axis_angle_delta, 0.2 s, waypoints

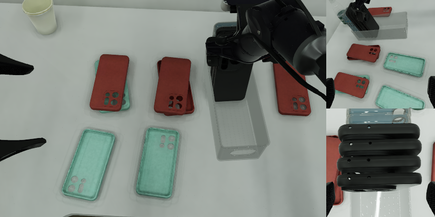R 466 -146 151, 43 4 -90, 12 -99 1, 99. L 236 169 301, 42 -69 -59, -91 -32 -27, 98. Camera 20 -28 691, 50 4 -86, 8 -100 0

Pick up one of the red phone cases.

right position: -1.5 -0.1 1.0; gripper: 10.0
left rotation: -0.12 0.99 -0.08 0.1; gripper: 10.0
